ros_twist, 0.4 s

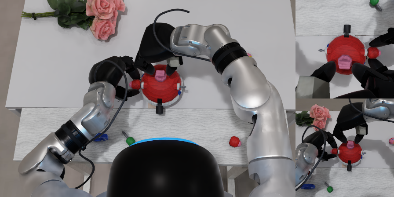R 336 12 134, -15 -5 -99, 6 100 -6, 25, tips -9 60 127, -13 94 124, -48 36 55. L 327 75 79, -3 -63 -77, 100 -7 2, 23, tips 18 68 124, 18 98 128, 51 47 52. Camera -1 2 845, 35 5 -93, -1 -100 -6

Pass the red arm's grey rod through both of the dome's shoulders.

right_twist: {linear: {x: 0.000, y: 0.000, z: 0.000}, angular: {x: 0.01, y: -0.01, z: -0.01}}
right_gripper: {position: 0.032}
right_thumb: {thumb_x: 0.000, thumb_y: 0.000, thumb_z: 0.000}
right_index: {index_x: 0.000, index_y: 0.000, index_z: 0.000}
right_middle: {middle_x: 0.000, middle_y: 0.000, middle_z: 0.000}
left_twist: {linear: {x: 0.000, y: 0.000, z: 0.000}, angular: {x: 0.00, y: 0.00, z: 0.00}}
left_gripper: {position: 0.000}
left_thumb: {thumb_x: 0.000, thumb_y: 0.000, thumb_z: 0.000}
left_index: {index_x: 0.000, index_y: 0.000, index_z: 0.000}
left_middle: {middle_x: 0.000, middle_y: 0.000, middle_z: 0.000}
